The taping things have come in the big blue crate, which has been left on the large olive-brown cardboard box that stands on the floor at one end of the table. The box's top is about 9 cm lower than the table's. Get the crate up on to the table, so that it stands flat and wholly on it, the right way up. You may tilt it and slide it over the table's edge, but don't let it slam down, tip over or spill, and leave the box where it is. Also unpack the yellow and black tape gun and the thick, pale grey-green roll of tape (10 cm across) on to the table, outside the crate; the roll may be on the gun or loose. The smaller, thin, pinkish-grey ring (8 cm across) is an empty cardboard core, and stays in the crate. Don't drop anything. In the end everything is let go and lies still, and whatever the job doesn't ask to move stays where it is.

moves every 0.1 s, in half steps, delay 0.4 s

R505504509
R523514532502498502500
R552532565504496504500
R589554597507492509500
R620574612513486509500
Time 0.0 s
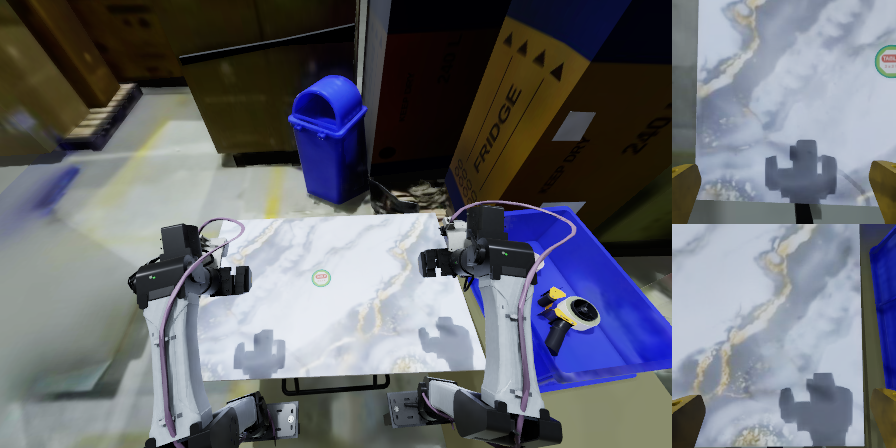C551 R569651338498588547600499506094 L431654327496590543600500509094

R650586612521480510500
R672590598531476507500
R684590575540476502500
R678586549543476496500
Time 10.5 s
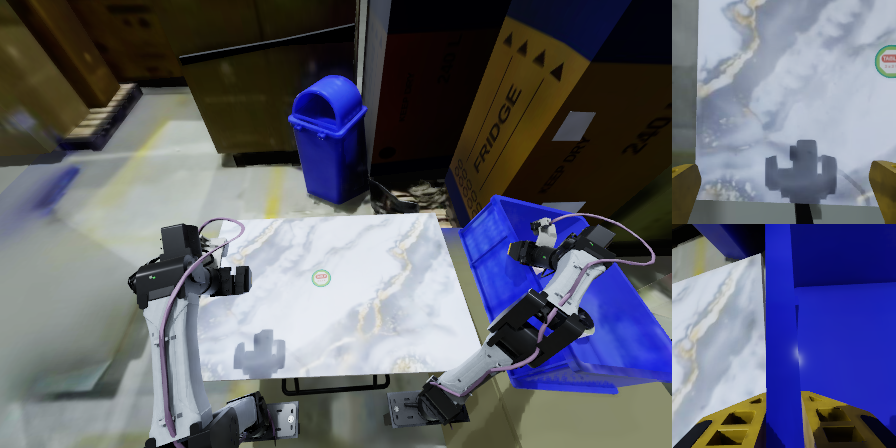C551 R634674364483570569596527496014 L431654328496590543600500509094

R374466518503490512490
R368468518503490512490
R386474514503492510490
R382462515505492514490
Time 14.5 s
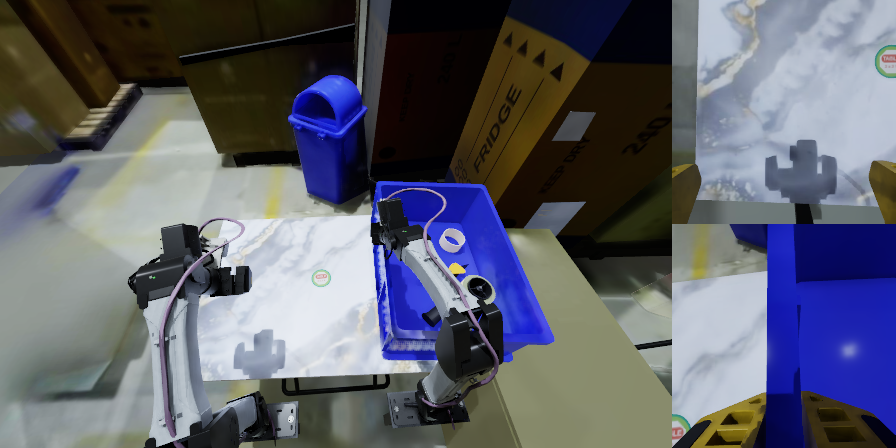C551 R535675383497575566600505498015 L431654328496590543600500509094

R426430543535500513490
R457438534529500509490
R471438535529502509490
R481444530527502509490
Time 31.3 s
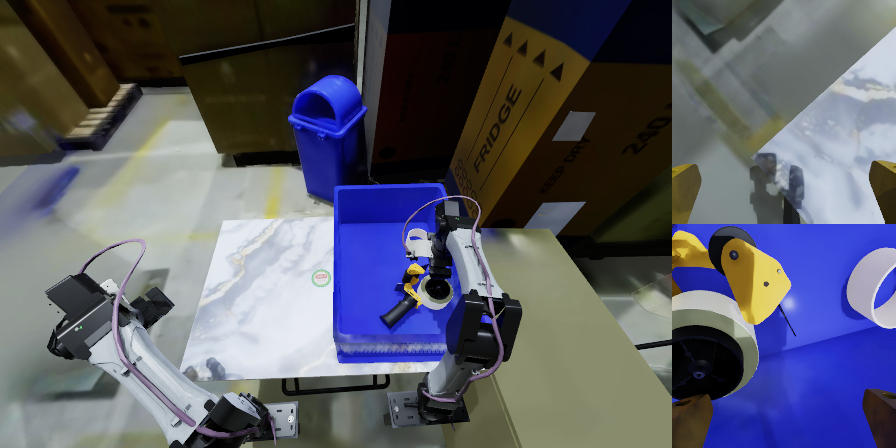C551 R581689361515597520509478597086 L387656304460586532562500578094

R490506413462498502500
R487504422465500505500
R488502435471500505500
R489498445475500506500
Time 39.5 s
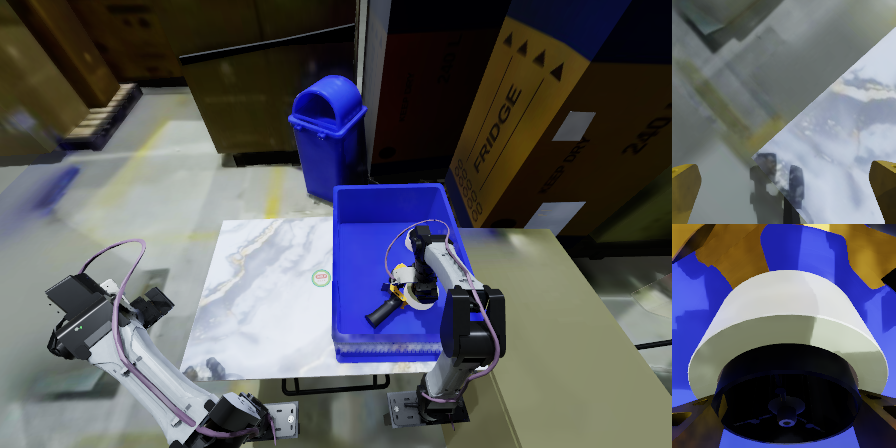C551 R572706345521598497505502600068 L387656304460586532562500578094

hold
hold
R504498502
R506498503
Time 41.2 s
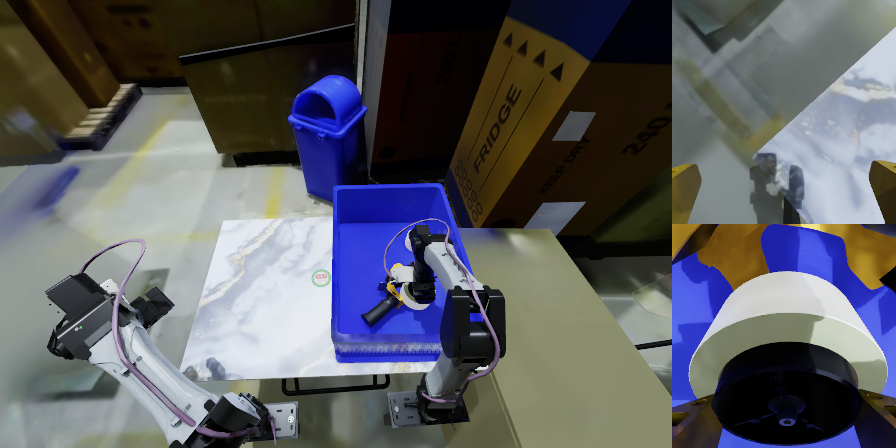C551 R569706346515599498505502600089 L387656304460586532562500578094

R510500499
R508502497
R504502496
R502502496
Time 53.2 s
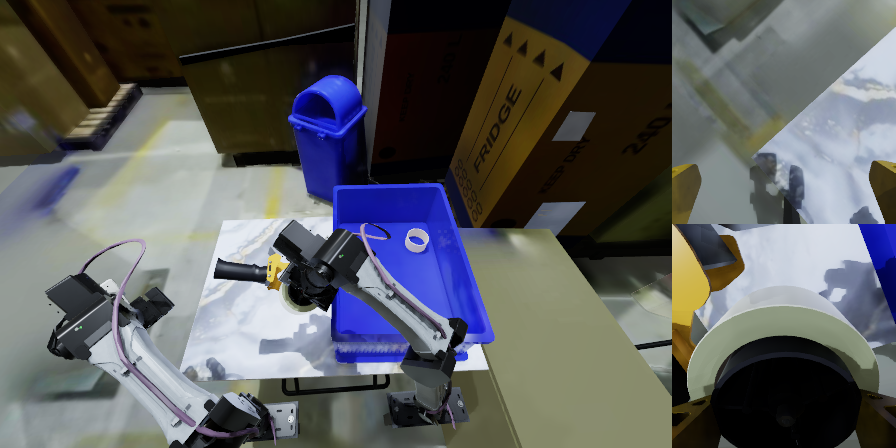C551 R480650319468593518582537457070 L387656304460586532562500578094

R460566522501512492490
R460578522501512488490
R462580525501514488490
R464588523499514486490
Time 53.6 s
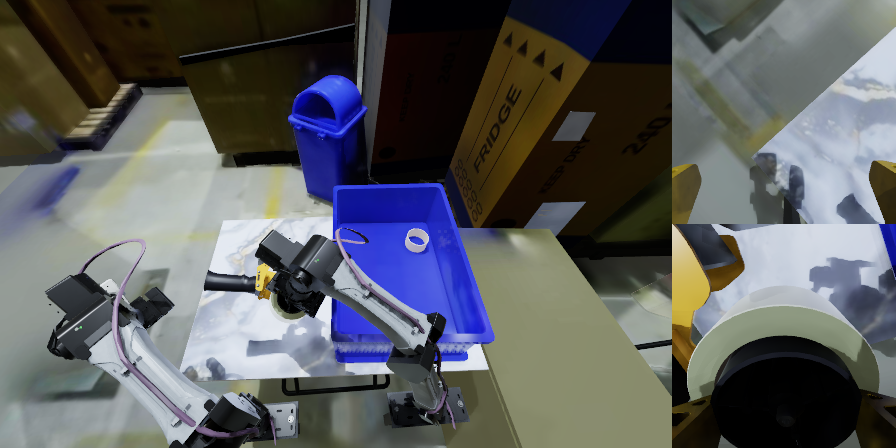C551 R474658317473595512585530456070 L387656304460586532562500578094

R468574523501512488490
R472580520501512486490
R474584516499512484490
R477596512496514482490
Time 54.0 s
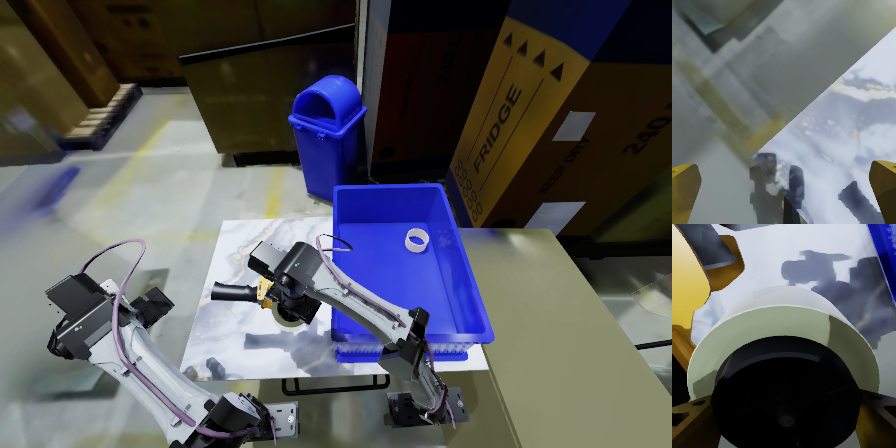C551 R472669316483598506586518452070 L387656304460586532562500578094

R481582514497510484490
R485588513499510484490
R489588511501508488490
R491590509503508488490
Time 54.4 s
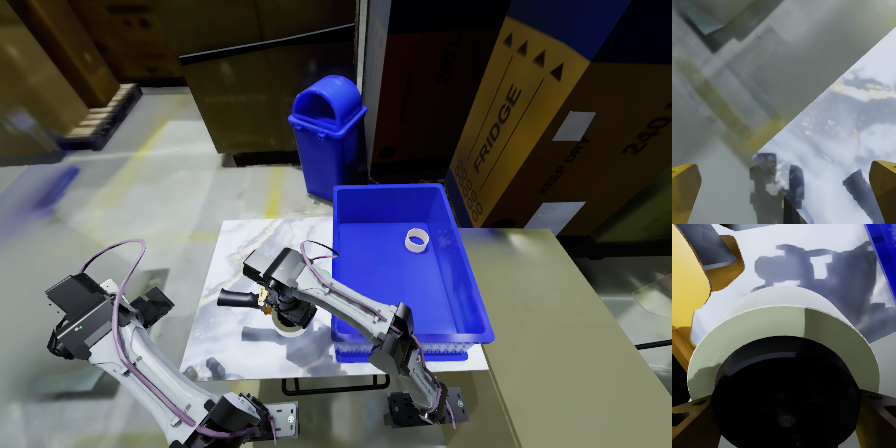C551 R469680317492600501585507447070 L387656304460586532562500578094

R491590509505506490490
R489580511507504495490
R491568513508502497490
R491556515508502499490
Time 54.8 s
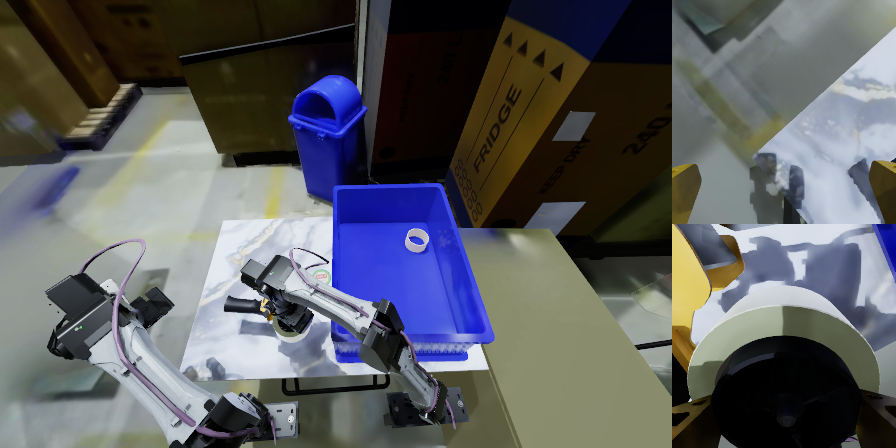C551 R468692317499600497583499444070 L387656304460586532562500578094

R493548513508502499490
R495544514508502499490
R497536512508502497490
R499534510508502497490
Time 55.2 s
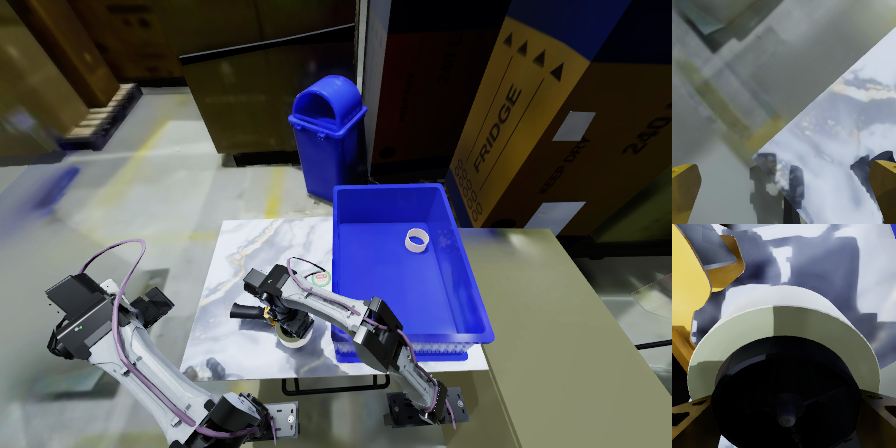C551 R468701316500600496583497444070 L387656304460586532562500578094

R499534510508502497490
R503538510507502495490
R503536508507502495490
R501530510507502495490
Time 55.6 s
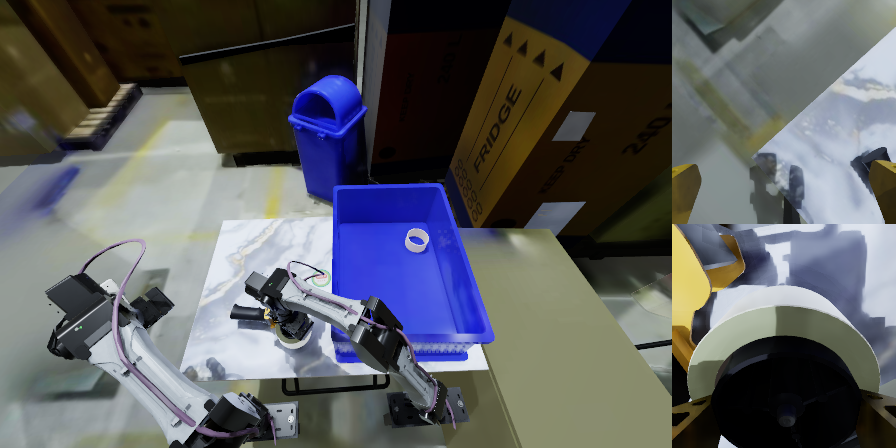C551 R467704317499600496583498444070 L387656304460586532562500578094

R503528508507502495490
R503524508507502495490
R505524509507502495490
R505522509507502495490
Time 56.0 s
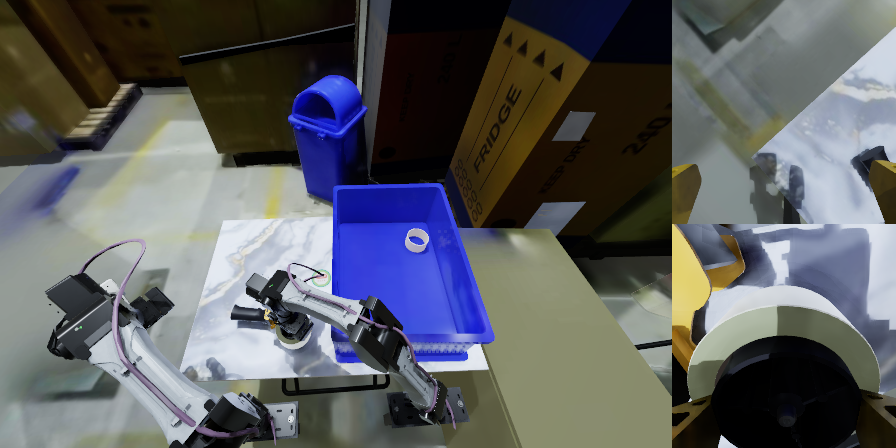C551 R467707317499600496583499444070 L387656304460586532562500578094

R505522507507502495490
R505518507507502495490
R503512508507502495490
R503508508504502496490
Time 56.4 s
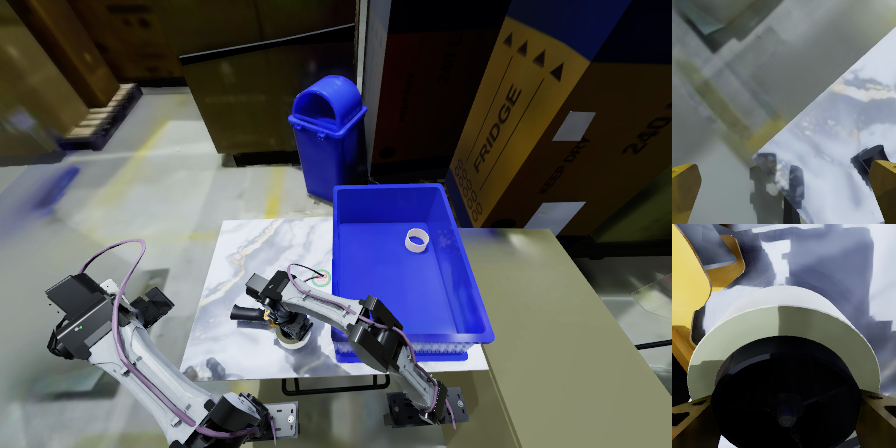C551 R467708317499600496583499444070 L387656304460586532562500578094

R501504506
R502502504
R502500504
R502500504
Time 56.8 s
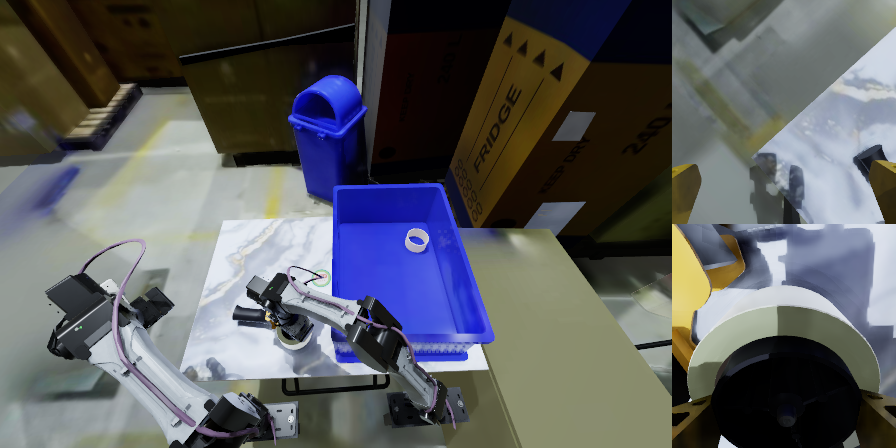C551 R467710317500600498582499443070 L387656304460586532562500578094

R502500504
R502500504
hold
R502494502502500498525
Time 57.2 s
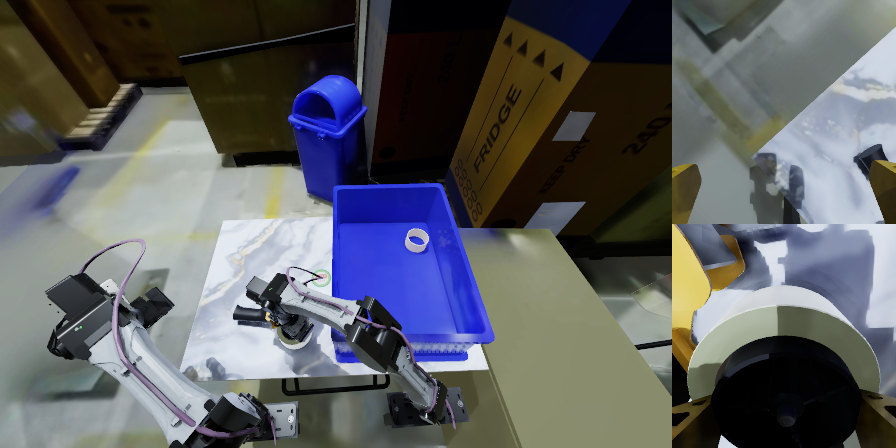C551 R467710317501600498582499443070 L387656304460586532562500578094

R502490502502500498525
R502464502500500500522
R507446495
R513426487494500497500
R522416482494498495500
R528410479498498502500
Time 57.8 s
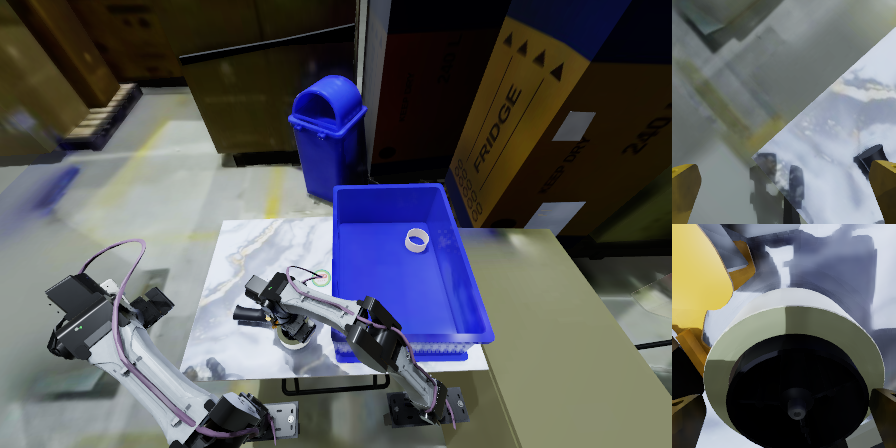C551 R466707319499600502582502443093 L387656304460586532562500578094

R530398479503498512500
R530424477501498508500
R526448480499498506500
R522482482
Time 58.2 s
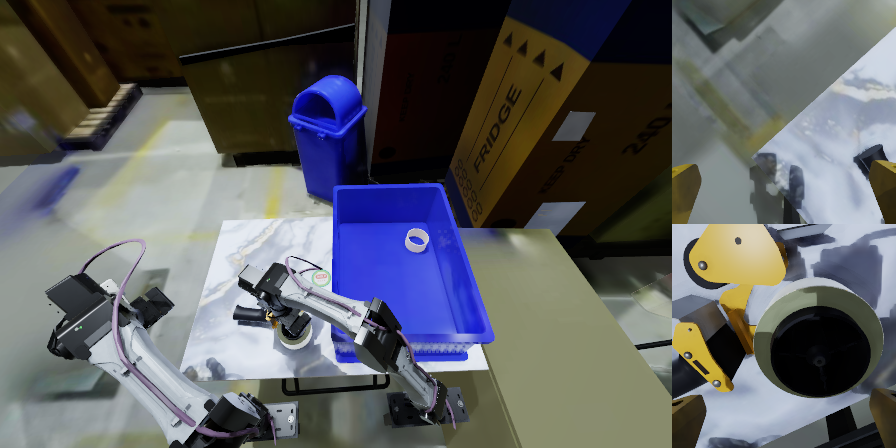C551 R463695321493600505582508443093 L387656304460586532562500578094

R518504484493498493500
R518508484491498493500
R518506484491498493500
R513506485492498495500
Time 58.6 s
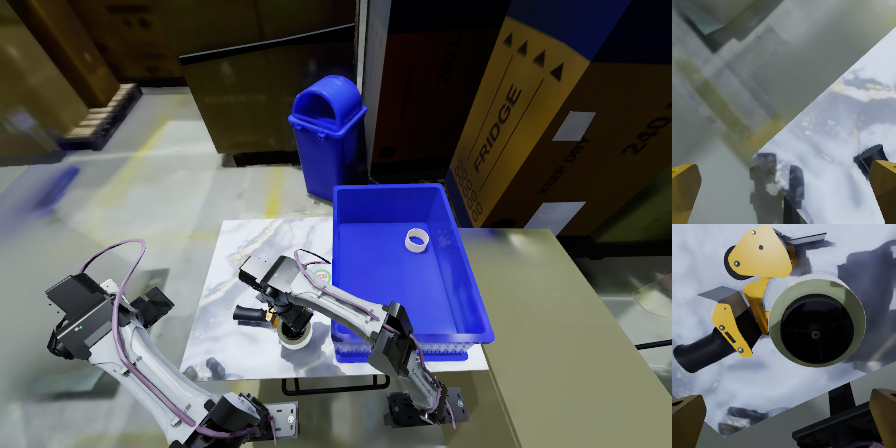C551 R465683320486599510581517443093 L387656304460586532562500578094

R509506487492498497500
R505504490
R501498494
R498496496
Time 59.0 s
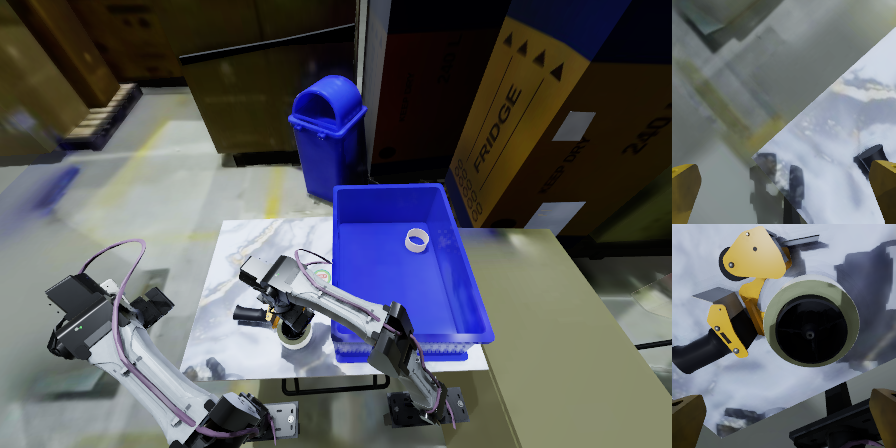C551 R466684319488599508581514443093 L387656304460586532562500578094

R498496498
R500496500
R500496500
R500496500
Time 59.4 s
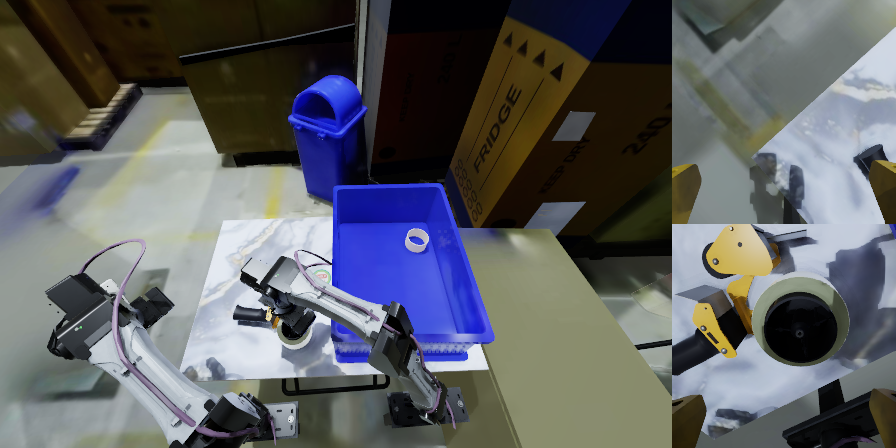C551 R467685318489599505581512443093 L387656304460586532562500578094

R500496500
hold
hold
hold
hold
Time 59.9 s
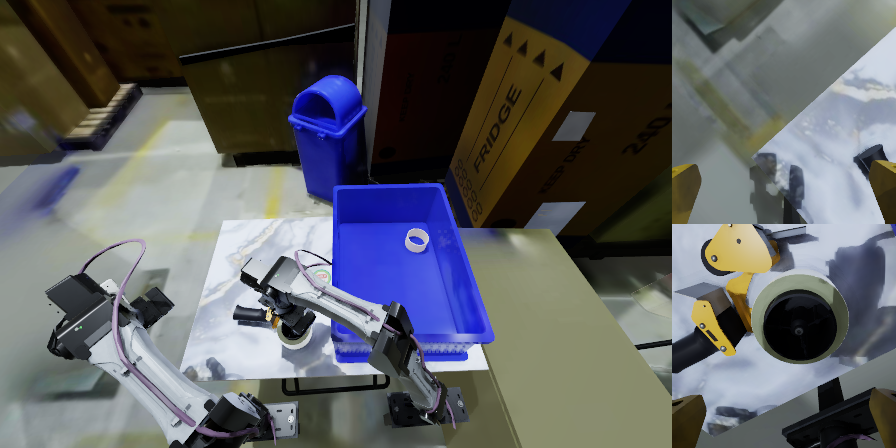C551 R467685318489599505581512443093 L387656304460586532562500578094

hold
hold
hold
hold
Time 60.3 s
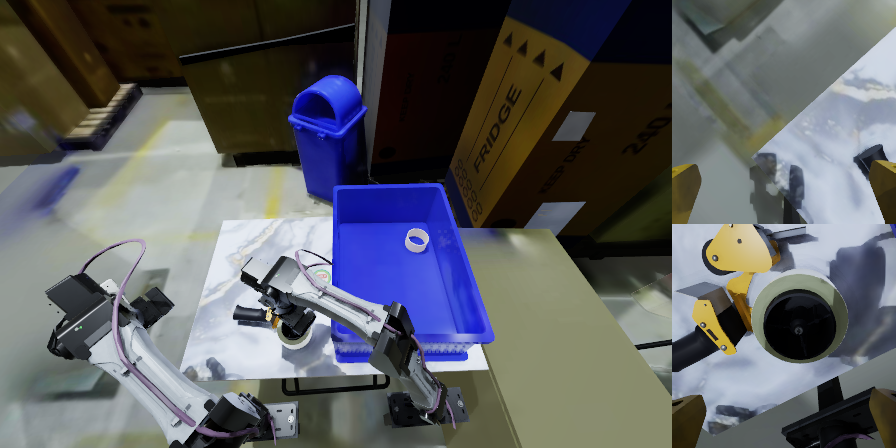C551 R467684318489599505582512443093 L387656304460586532562500578094

hold
hold
hold
hold
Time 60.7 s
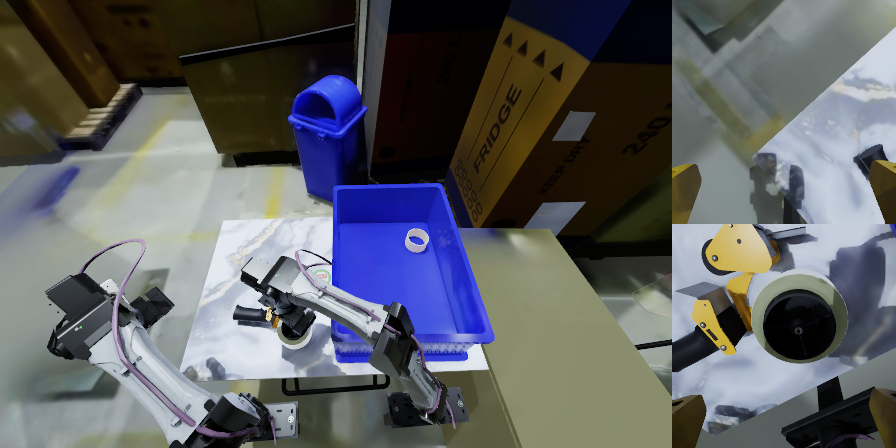C551 R467684318489599505582512443093 L387656304460586532562500578094

hold
hold
hold
hold
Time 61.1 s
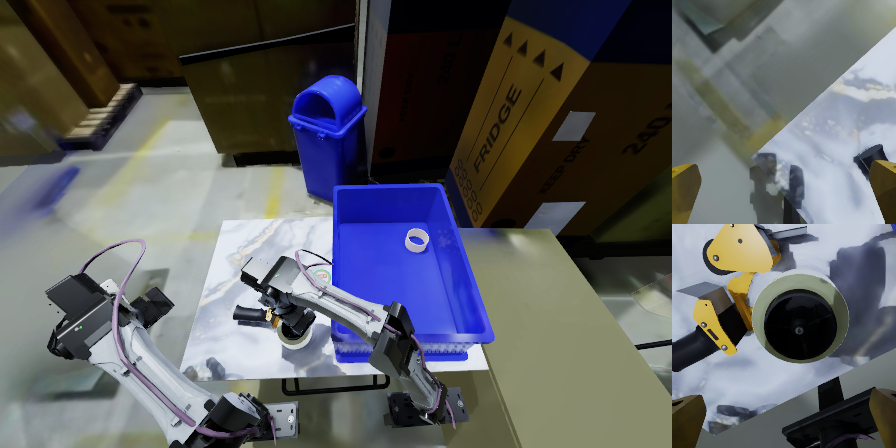C551 R467684318489599505582512443093 L387656304460586532562500578094

done
